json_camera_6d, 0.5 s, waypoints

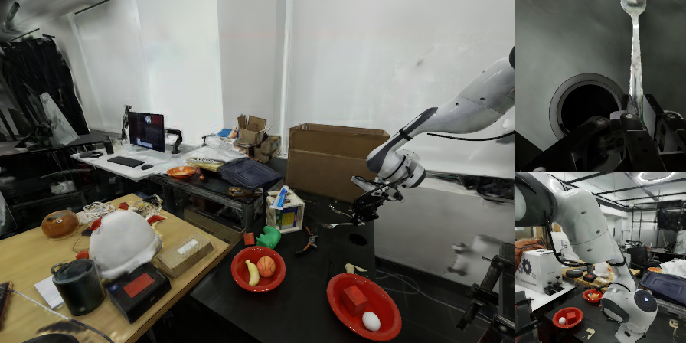R 425 219 829, -47 84 27, -12 -37 92, 14. Camera 563, 1 -93 -36
{"arm": {"position": [0.425, 0.219, 0.829], "rotation": [-0.873, -0.402, -0.275, -0.121, -0.366, 0.923], "gripper": 0.014}}

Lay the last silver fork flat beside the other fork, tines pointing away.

{"arm": {"position": [0.435, 0.205, 0.850], "rotation": [-0.809, -0.580, 0.094, 0.341, -0.334, 0.879], "gripper": 0.000}}
